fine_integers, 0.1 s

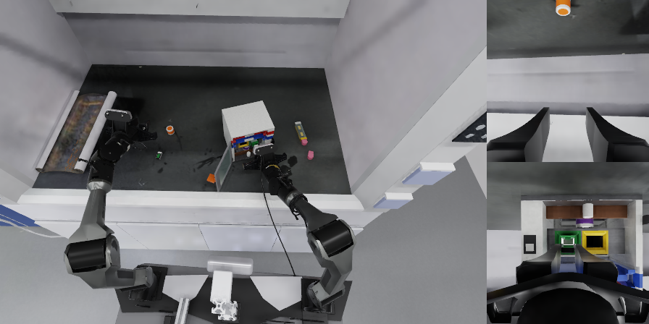R 473 -74 81, 86 31 -41, -34 94 1, 18. L 469 337 225, 91 -10 -41, 10 99 0, 37. Camera -86 -37 940, 51 2 -86, 6 -100 1
47300,-7371,8057,-3379,19729,2293,1764,46913,33711,22544,1010,19873,-721,3736

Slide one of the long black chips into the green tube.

47395,-7394,7426,-3398,19883,2263,0,46913,33710,22544,993,19864,-718,3780
